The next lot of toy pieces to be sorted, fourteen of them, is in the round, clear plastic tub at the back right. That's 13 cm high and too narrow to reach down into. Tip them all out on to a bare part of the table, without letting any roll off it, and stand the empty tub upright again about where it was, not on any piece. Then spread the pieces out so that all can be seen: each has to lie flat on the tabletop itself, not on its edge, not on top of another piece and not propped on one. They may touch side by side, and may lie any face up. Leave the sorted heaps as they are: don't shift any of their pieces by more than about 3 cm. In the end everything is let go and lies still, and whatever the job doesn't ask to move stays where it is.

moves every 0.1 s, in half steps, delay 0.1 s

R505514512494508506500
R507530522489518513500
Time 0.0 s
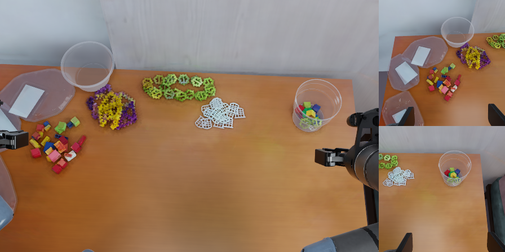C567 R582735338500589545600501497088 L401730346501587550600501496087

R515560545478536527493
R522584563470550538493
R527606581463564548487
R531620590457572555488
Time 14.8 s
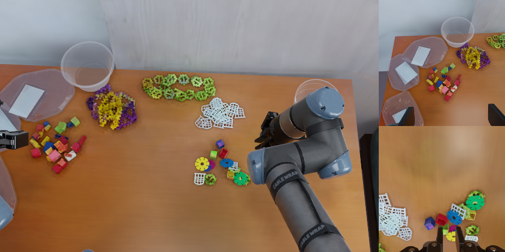C567 R538806366474597503497503400014 L401730346501587550600501496087

R292536464493504444488
R320530470493502452488
R350526474496502460492
R397518484496500472495
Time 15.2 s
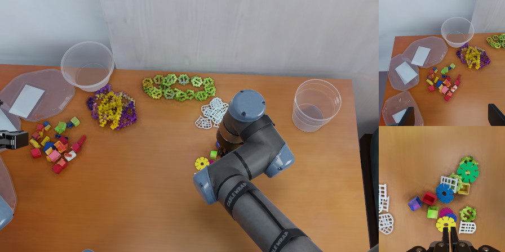C567 R518810363493600501496500400003 L401730346501587550600501496087

R435510490499500484500
R466504494499500490500
R482502497
R492500498
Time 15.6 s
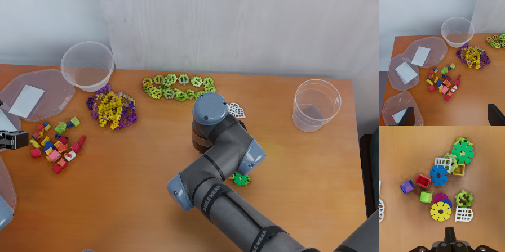C567 R511811361500600500496500400001 L401730346501587550600501496087

R496500500
hold
hold
hold
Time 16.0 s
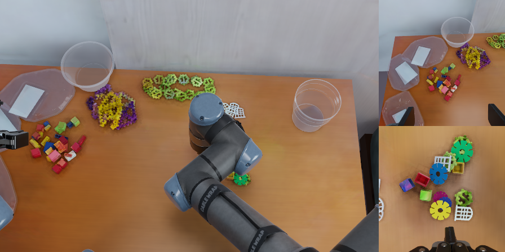C567 R510811361501600500496500400001 L401730346501587550600501496087

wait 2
R504506500500488502500
R508512500500474502500
R514524499500448502500
R520534499500428500500
R524544499500410500500
R528548498500398500500
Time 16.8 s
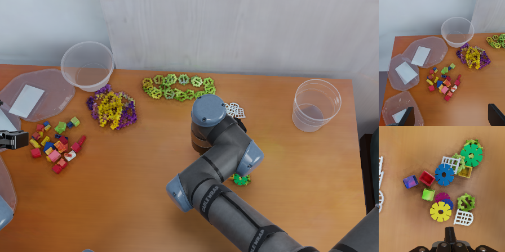C567 R512814362500600500519500402001 L401730346501587550600501496087

R530552498500392500500
R532554498500388500500
R532554498500386500500
R532554498500386500500
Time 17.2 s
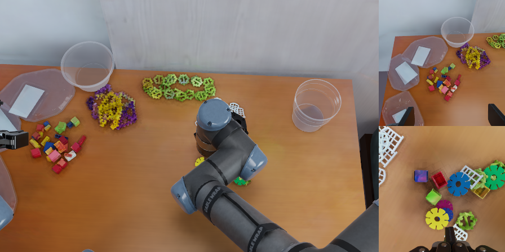C567 R516821362500600500565500424001 L401730346501587550600501496087

R530556496500392500500
R526558497500400500500
R520566497500426500500
R514572497500448500500
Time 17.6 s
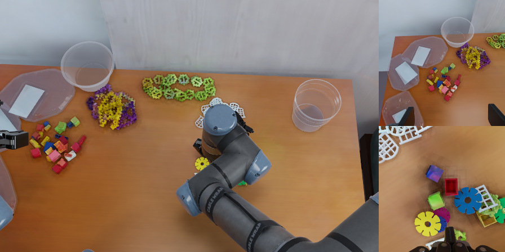C567 R518826362500600500589500454001 L401730346501587550600501496087

R508566498500470500500
R506556498498484500500
R504538498498492500500
R502524498
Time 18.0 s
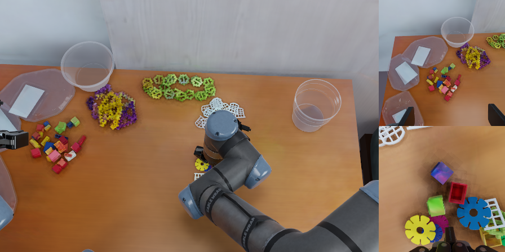C567 R519834361500600500594500465001 L401730346501587550600501496087

R484514505
R467508510
R445504517
R429500522
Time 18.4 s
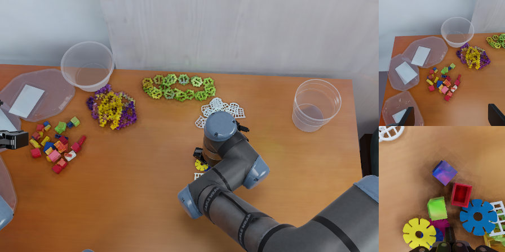C567 R517836362500600500594500466001 L401730346501587550600501496087

R421498524
R417498525
R419498525
R423498524
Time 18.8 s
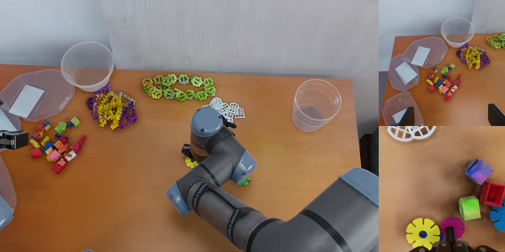C567 R508836365500600500594500466001 L401730346501587550600501496087

R445480517
R467464510
R495450478500518500500
R517440447500534500500
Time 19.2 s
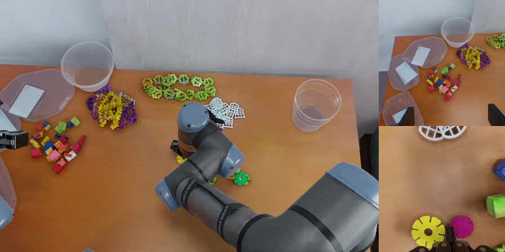C567 R502834367500600499594500465001 L401730346501587550600501496087

R535448410502556500500
R549464377502574500500
R551488375502576500500
R548506383502572500500
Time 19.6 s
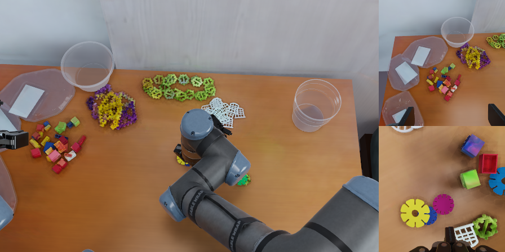C567 R506828356500600500583500444001 L401730346501587550600501496087

R535528416500552500500
R523542447500534500500
R512542471500520500500
R505538486500510500500
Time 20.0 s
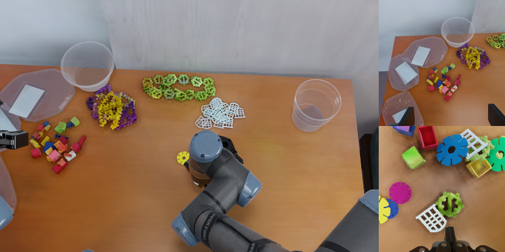C567 R510832346500600500569500428001 L401730346501587550600501496087

R504528492
R502518496
R491510511
R479504523
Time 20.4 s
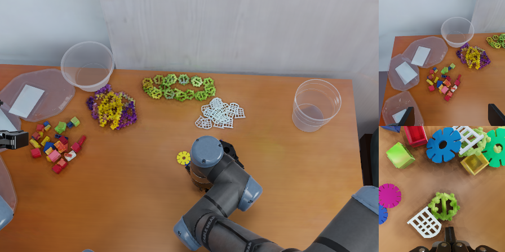C567 R511835346500600500568500427001 L401730346501587550600501496087

R468502536
R462498544
R472480534
R483462521
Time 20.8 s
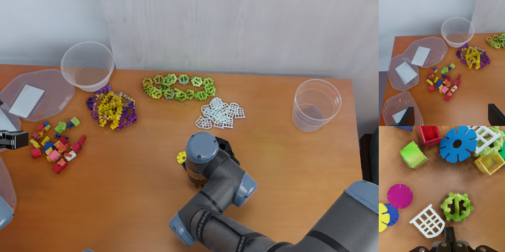C567 R507836350500600500568500427001 L401730346501587550600501496087

R513448517500518500500
R537440518500538500500
R566450528502562500500
R584464535502582500500
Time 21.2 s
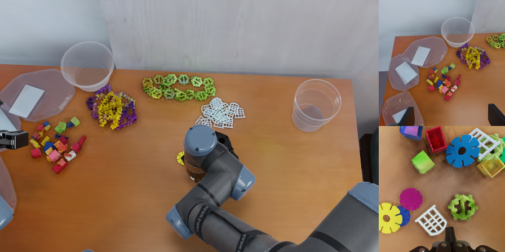C567 R509830352500600499561499421001 L401730346501587550600501496087

R590480539502588500500
R592492541500590500500
R572514532500568502500
R551532521500548502500
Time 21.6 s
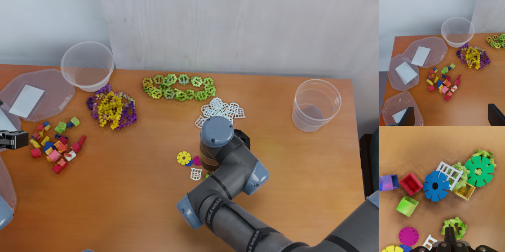C567 R520829356501600500529500404001 L401730346501587550600501496087

R529538512500528502500
R516538505500516500500
R528528506500508500500
R545516512
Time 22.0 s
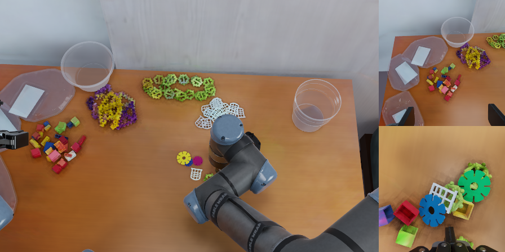C567 R523833358500600500518500402001 L401730346501587550600501496087

R567508514
R581504515
R589502519
R593500523
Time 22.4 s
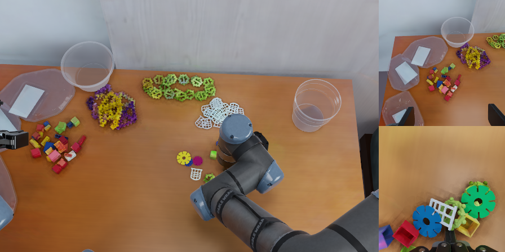C567 R532835360500600500517500401001 L401730346501587550600501496087

R594498527
R594496529
R590496529
R588498529
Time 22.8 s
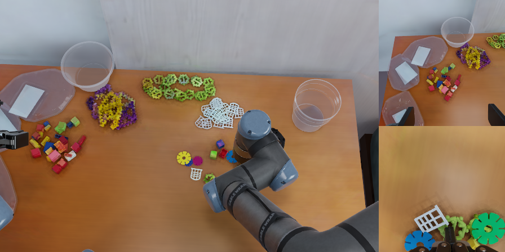C567 R542834363500600500517500401001 L401730346501587550600501496087

R561478521
R537460512
R484428501500506500500
R440402493502512500500
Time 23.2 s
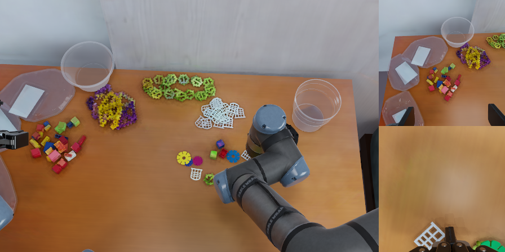C567 R548831365500600499517499401001 L401730346501587550600501496087

R393382488502520500500
R361370484502526500500
R345366481500528500500
R337366479500530500500
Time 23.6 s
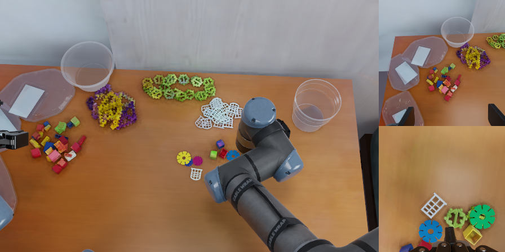C567 R533817364500600500507500400001 L401730346501587550600501496087

R357382480500526500500
R377400483500522500500
R415430487500516500500
R447454491502510500500
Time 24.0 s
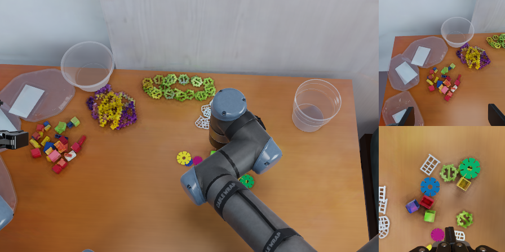C567 R519806362500600499498499400001 L401730346501587550600501496087

R472472494
R486484497
R494488498
R496492500
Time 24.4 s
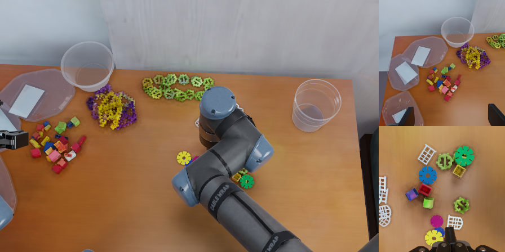C567 R516803361500600500496500400001 L401730346501587550600501496087

R498494500
R500496500
hold
hold
